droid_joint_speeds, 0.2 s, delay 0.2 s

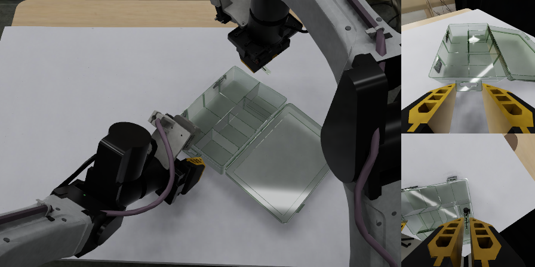R joints 19 128 121 -81 2 -21, 419 -91 123, 5 -1 -100, 64 -77 4, 7. L joints -30 80 18 24 12 2, 269 35 54, 57 -57 -59, -66 -75 8, 40. Camera -1 0 706, 43 2 -90, 1 -100 -1

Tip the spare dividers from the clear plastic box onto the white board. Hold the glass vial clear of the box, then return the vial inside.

[-0.20, 0.00, 0.03, 0.07, -0.01, -0.29, 0.97, 0.01, -0.10, 0.15, -0.31, -0.02, -0.18, 0.73]
